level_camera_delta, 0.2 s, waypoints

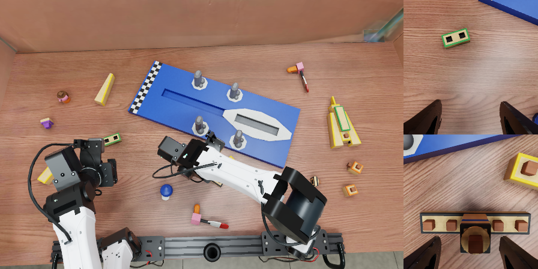R 2 825 211, 15 96 24, 83 1 -55, 56. L -285 748 191, -2 84 55, 100 0 5, 57. Camera 909, 0 93 36, 100 0 0

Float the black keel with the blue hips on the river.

R500505494496500501499 L500500500500500500501
